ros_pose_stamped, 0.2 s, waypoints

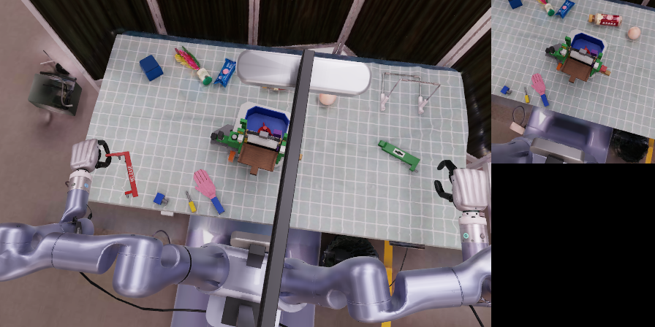R 325 -473 272, 41 56 -72, 83 9 54, 30, tips -28 94 112, -47 118 137, -41 79 80, -55 82 68, -71 77 58. L 299 502 114, 33 -45 -83, 92 36 16, 7, tips 7 103 113, 29 107 143, 33 77 94, 46 80 80, 63 78 73. Camera 20 15 1177, 28 4 -96, 14 -99 0
right_pose: {position: {x: 0.3247, y: -0.4732, z: 0.2715}, orientation: {x: -0.560, y: -0.738, z: -0.376, w: 0.009}}
right_gripper: {position: 0.0301}
right_thumb: {thumb_x: -0.0284, thumb_y: 0.0937, thumb_z: 0.1122}
right_index: {index_x: -0.0473, index_y: 0.1179, index_z: 0.1369}
right_middle: {middle_x: -0.0415, middle_y: 0.0786, middle_z: 0.0802}
right_ring: {ring_x: -0.0551, ring_y: 0.0821, ring_z: 0.0680}
right_little: {little_x: -0.0706, little_y: 0.0768, little_z: 0.0579}
left_pose: {position: {x: 0.2991, y: 0.5023, z: 0.1143}, orientation: {x: 0.556, y: 0.778, z: -0.094, w: 0.276}}
left_gripper: {position: 0.0066}
left_thumb: {thumb_x: 0.0070, thumb_y: 0.1031, thumb_z: 0.1128}
left_index: {index_x: 0.0289, index_y: 0.1069, index_z: 0.1427}
left_middle: {middle_x: 0.0326, middle_y: 0.0774, middle_z: 0.0942}
left_ring: {ring_x: 0.0456, ring_y: 0.0803, ring_z: 0.0800}
left_little: {little_x: 0.0626, little_y: 0.0778, little_z: 0.0728}

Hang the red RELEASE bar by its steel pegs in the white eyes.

right_pose: {position: {x: 0.3247, y: -0.4733, z: 0.2716}, orientation: {x: -0.561, y: -0.738, z: -0.376, w: 0.009}}
right_gripper: {position: 0.0365}
right_thumb: {thumb_x: -0.0281, thumb_y: 0.0940, thumb_z: 0.1115}
right_index: {index_x: -0.0473, index_y: 0.1178, index_z: 0.1368}
right_middle: {middle_x: -0.0414, middle_y: 0.0786, middle_z: 0.0801}
left_pose: {position: {x: 0.3001, y: 0.4713, z: 0.1391}, orientation: {x: 0.627, y: 0.730, z: -0.092, w: 0.256}}
left_gripper: {position: 0.0000}
left_little: {little_x: 0.0625, little_y: 0.0778, little_z: 0.0727}
